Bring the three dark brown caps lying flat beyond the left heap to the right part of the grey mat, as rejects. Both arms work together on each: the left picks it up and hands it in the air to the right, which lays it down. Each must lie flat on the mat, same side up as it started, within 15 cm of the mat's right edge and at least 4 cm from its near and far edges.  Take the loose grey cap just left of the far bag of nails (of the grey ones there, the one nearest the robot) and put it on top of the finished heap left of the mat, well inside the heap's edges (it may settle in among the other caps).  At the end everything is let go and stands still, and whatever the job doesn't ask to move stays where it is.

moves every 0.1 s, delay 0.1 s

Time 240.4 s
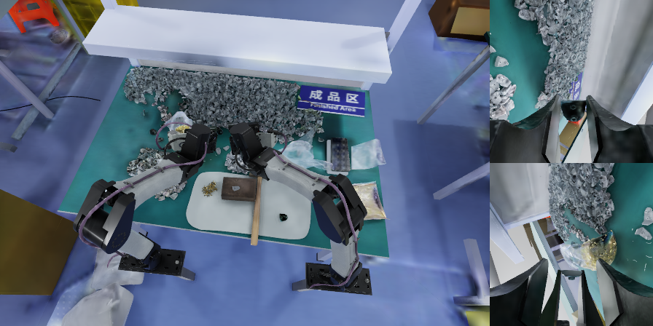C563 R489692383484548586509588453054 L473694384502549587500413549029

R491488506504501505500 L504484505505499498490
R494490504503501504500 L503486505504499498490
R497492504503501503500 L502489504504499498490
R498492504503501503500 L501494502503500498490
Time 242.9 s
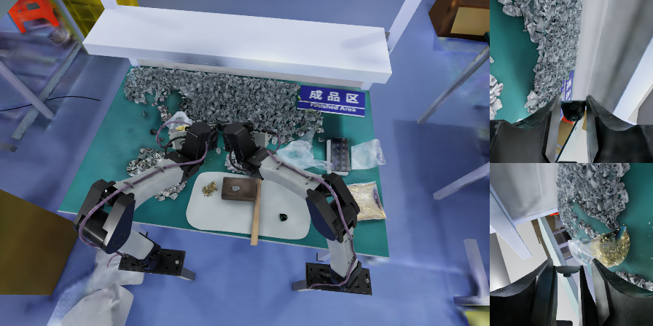C563 R484690384482544588505590456043 L474690386503545590498411545029

R501497501
R501498501
hold
hold
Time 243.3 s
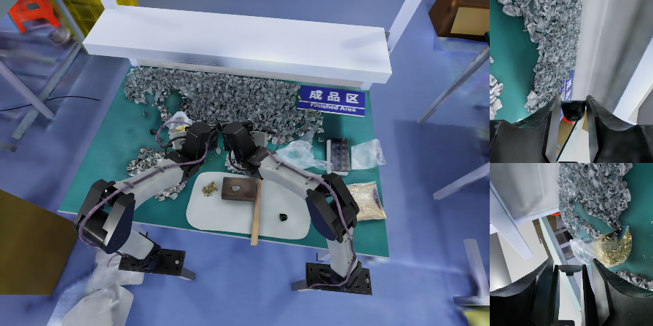C563 R483689384482543588504590457043 L474690386503545590498411545029

hold
R501503500
R501503500
hold
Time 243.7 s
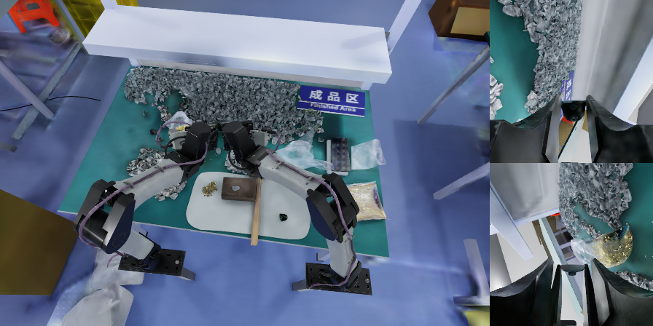C563 R483689384483544588504590456043 L474690386503545590498411545029

hold
hold
hold
R500499501501500500486
R500498501501500500486
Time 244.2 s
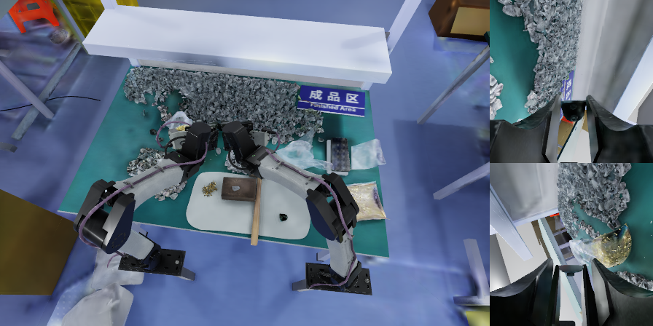C563 R483689384483544588505590456040 L474690386503545590498411545029

R500499501501500500476
R500499501500500500484
R500499501500500500489 L499500500500500501518
R500499501500500500490 L499500500500500501518
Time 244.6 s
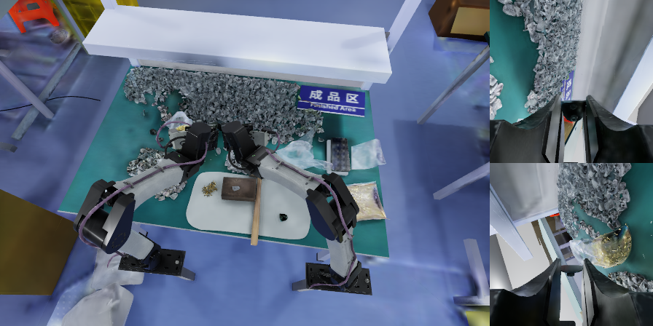C563 R483689384483544588504590456025 L474690386503545589497411545030

R502498501501499500490 L496501499499502501514
R506498500501498501490 L494502497499504501500
R517509490495494500490 L483519483489511507500
R526520477489489499490 L471536472481517513500
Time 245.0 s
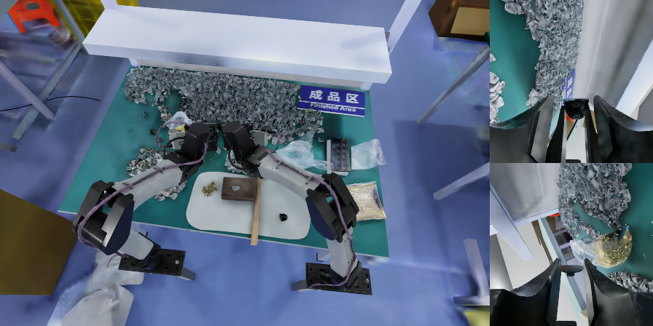C563 R483690384483545588505589456025 L474691385505546589498411546046

R549530453473487498490 L449543460469520519500
R564525433462487499490 L437546452460521524500
R568509420458487502490 L428533463461518525510
R566504412456488503490 L428516477466516524510
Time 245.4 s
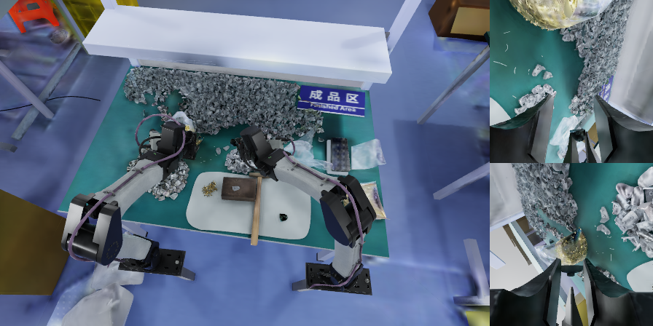C563 R499701374480566573512575435025 L454701377503568573517428567048

R559507410458488504490 L428510493470513523514
R555512408459488504490 L426519501469511524508
R550516410461487504490 L427531504465508524508
R546514413464486504490 L427534505463507524500
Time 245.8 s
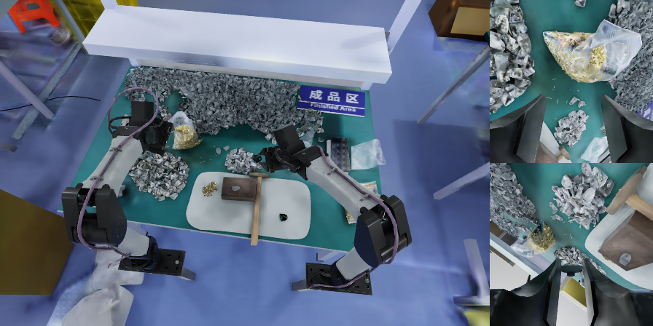C563 R520700353473587542513547412025 L427701381489585552536455581064

R541517421468487505490 L431536506461506524500
R537520427471487506490 L433538504459505524500
R531531444477490506490 L444544517463504521500
R526539459482493505490 L453547528468503519500
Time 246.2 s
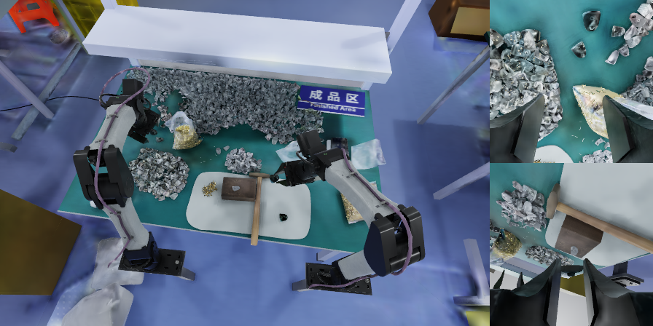C563 R532706340469593521518527405025 L409708391473591531544484588066

R517544472489497504490 L468549541483501512500
R511547483494500503490 L479549547495500506500
R506540480493500502490 L488541529498499502500
R505531475490501502490 L491533518499499501500
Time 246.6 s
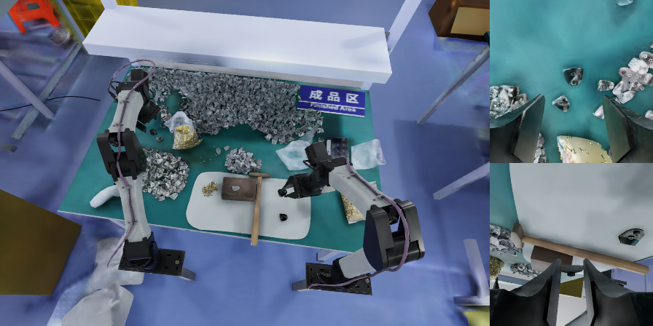C563 R539720333470595509518515403025 L402721410464590524546495588066

R503516478492500502490 L493524504497499501500
R502509482493500503490 L493518502497499501500
R501505485495500503490 L493516501497499501500
R501504485495500503490 L493517500497499501500
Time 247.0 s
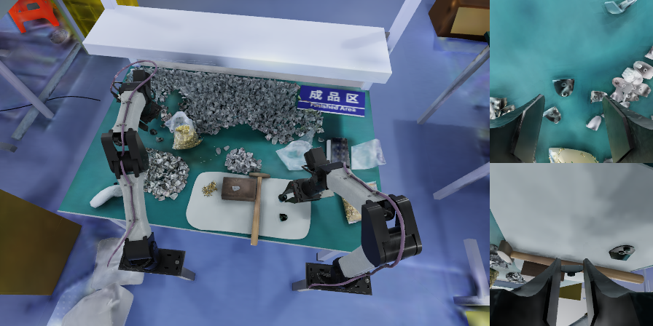C563 R540724331471596506518512402025 L401724413464590524546495588066

R501504484494500503490 L494518498496499501500
R501504484494500503490 L494519498496499501500
R500503486495500503490 L494516498496499501500
R499500489496499503490 L495510498
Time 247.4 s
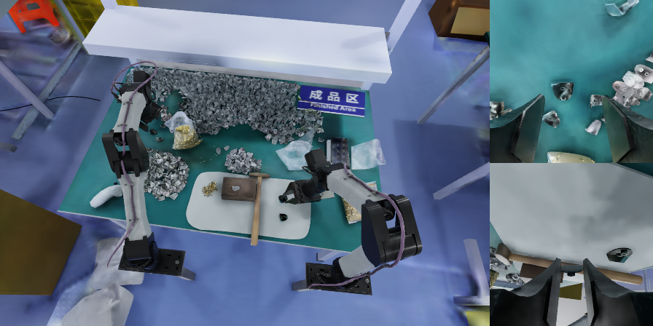C563 R541726329470595504517510402025 L401728413464591522546496589066

R498498493 L496502499
R499498496 L498497498
R500498496 L500497497
R501499497 L500499496
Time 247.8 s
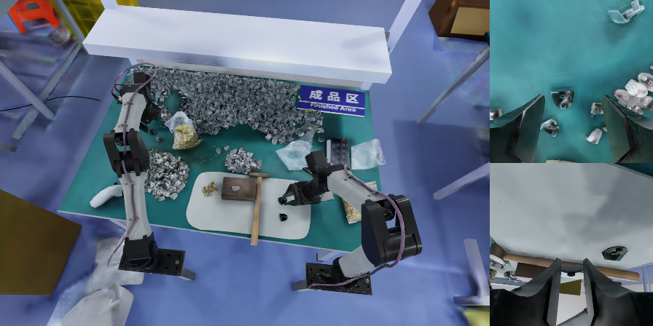C563 R540726328468595503517509402025 L400728414463590523545496589066

R501499497 L501500496
R501499498 L501500497
L501500497
L501500498
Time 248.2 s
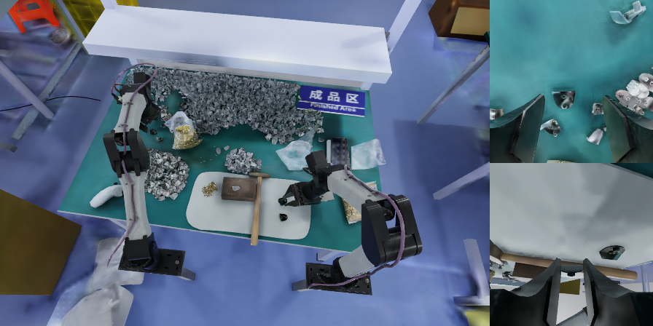C563 R540726327468595502518508402025 L399728413463590522545497589066

hold
hold
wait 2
R501506499498501499490 L500499498500500500491
R501512497496501498490 L499499496500500500491
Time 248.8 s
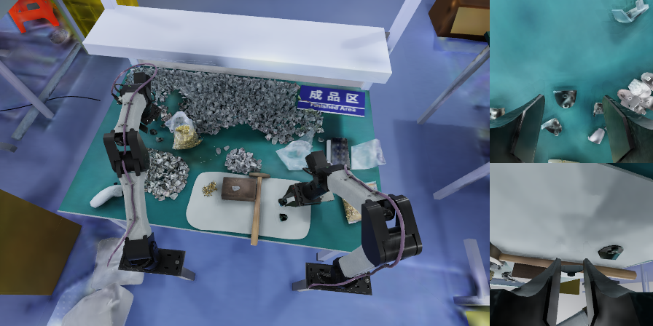C563 R540726327468595501518507402025 L399728413463590521545498589064

R502516495494500498490 L500505495499500499490
R502520494492500497490 L500507496499500499495
R502520494492501497490 L499506500500500499495
R502516495494501498490 L499509501500500499500
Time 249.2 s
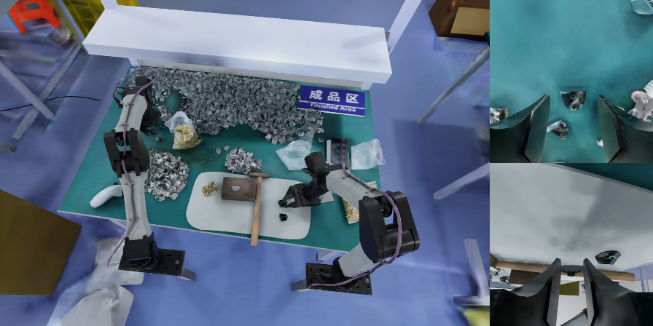C563 R540728326469595497518503402025 L400732410463591517546502589053

R502511497496501498490 L499512501499500499500
R501509498497500498490 L499516500
R501509498497500498490 L499515500
R501509498497501498490 L499515500
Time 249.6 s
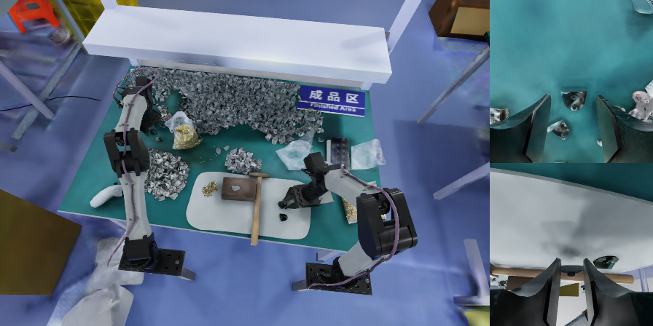C563 R541730326470595495518501402025 L400733410463592516546503589052

R501509498497500498490 L499513502
R501508498497500498490 L499511503
R501507499 L499511503
R501503500 L499511502
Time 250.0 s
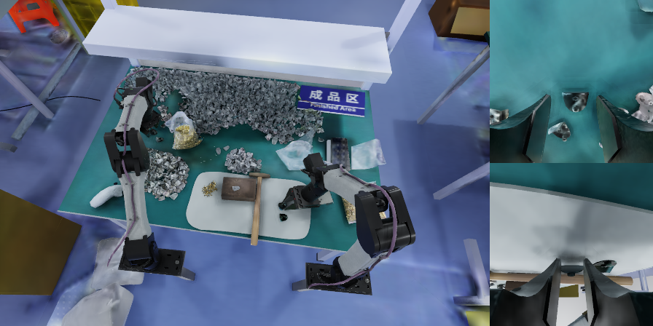C563 R541731325470595493518499402025 L400734410463592516546502589052

R501502500 L500509501
R501502501 L500509500
R500502500 L500508499
L501508498
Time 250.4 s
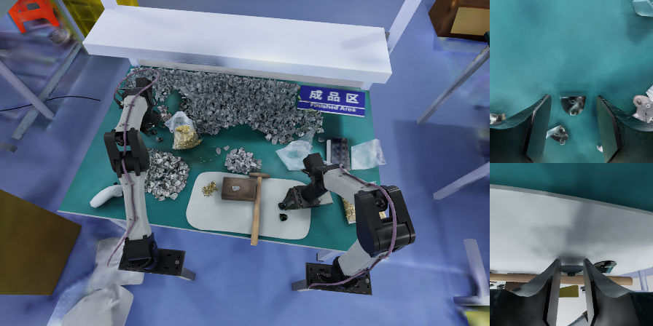C563 R541731325470595493518498402025 L399734411463591518546501589051

R501502501 L501508497
R501502501 L501508497
L501508497
L501508497
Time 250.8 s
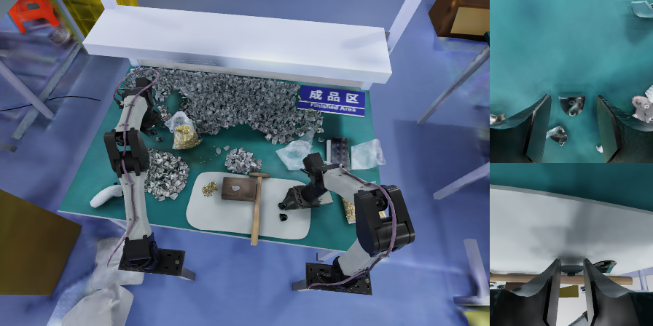C563 R541731325470595493518498402025 L399734411463591518546501589051

L501508497
L501508497
R501502501501501500514 L501508497497500499491
R501501501501501500505 L501507497497500499491
R500501501501500500507 L501507496497500499486
R499501504 L500507495497500500491
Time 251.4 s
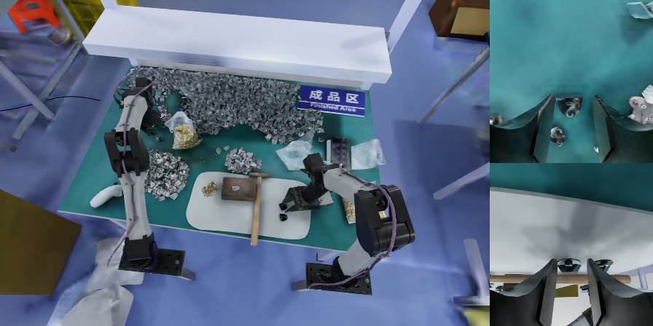C563 R541731324470595491518496402032 L400734412464591519546500589041

R500501503502500500509 L500507495497499500486
R500501504502500500507 L501507495497499500491
R499490509508500501505 L500489498500500500488
R497479515513500503500 L500471501504500501490
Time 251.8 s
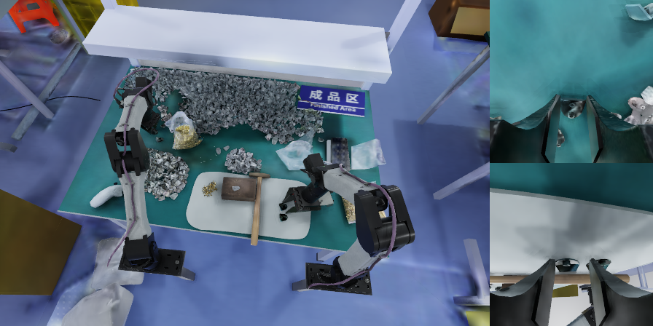C563 R541731323470595490518495402038 L399734412463591519546500589029

R496462520520500504500 L500446504510500501491
R495446523526500506500 L499421507515500502491
R495454518522500506500 L499423506515500502490
R497470512515500504500 L500425508515500502490
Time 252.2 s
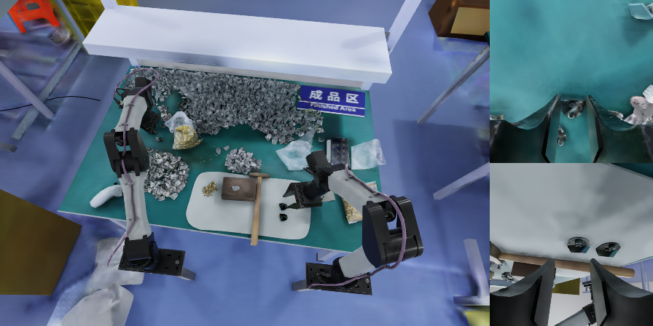C563 R540720328467594507517513402039 L399731411463591520546499589029

R498487507507500502500 L501434508513500502490
R498492505505500502500 L501444507511500502490
R498492505505500502500 L501449507511500502490
R498492505505500502500 L501448508511500502490
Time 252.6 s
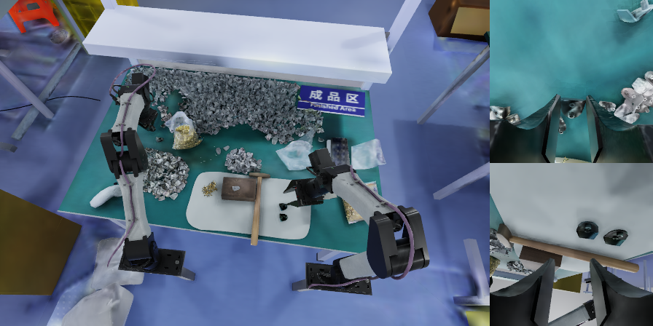C563 R540719328467594508517515403039 L399727412463590522545497589029

R496479514507502501500 L508432508519499498490
R496466522508505499500 L515420507526498494490
R488446562526512498500 L535406504542495482490
R480431596542519498500 L551399510557492472490
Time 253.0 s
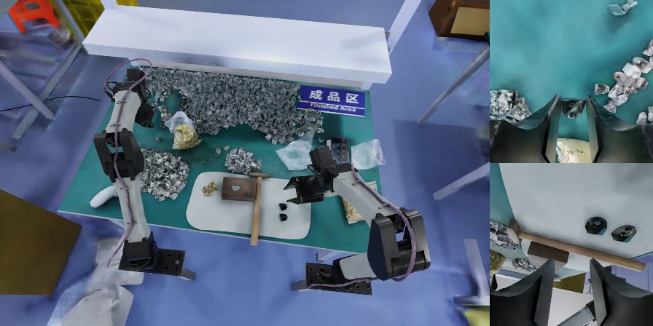C563 R540715333468594515515520403039 L401715409466589529544487589029

R471428603549519499509 L562411499556489469490
R466425606552519501509 L566418494552487469490
R462427599551518502511 L571427494549487471490
R459432593549517502507 L574432494548487471490
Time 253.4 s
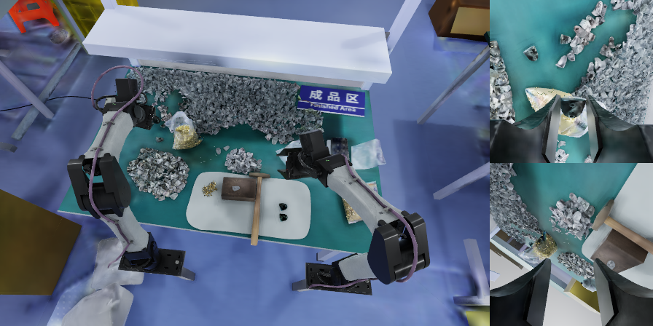C563 R531698357476580555505558419049 L416696398481578560524444580029

R455441582546517501505 L574431500550486471490
R453443575545517501500 L572426504553486470490
R445460558537514501500 L571443503547487473490
R439477544529511500500 L570461499539489476490
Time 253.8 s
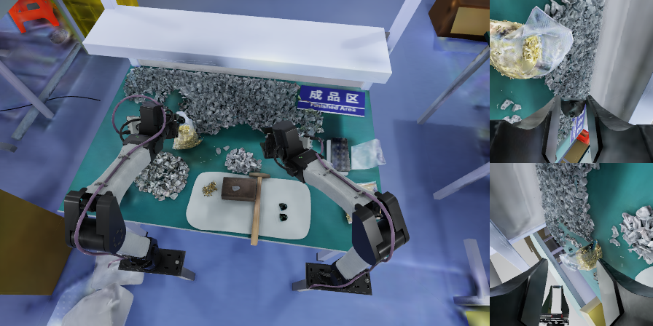C563 R515689378485555582502583445055 L443687391492556583501417556029

R437495523514504499500 L565487496522495487490
R438505509503499498500 L560506494508500496490
R451496504502497501500 L547508498502504501490
R462490502502496502500 L538508499500507502490
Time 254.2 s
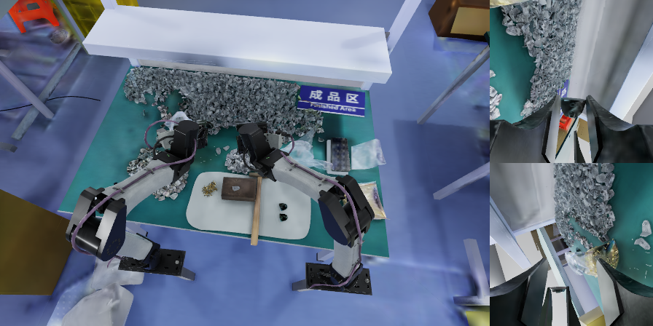C563 R494691384486546588505589454055 L467690386498546589495411546029

R480494503502498502500 L522494503502504500490
R489498505 L513485506505502498490
R494500504 L508484506505501498490
R494501504 L507487505505500498490
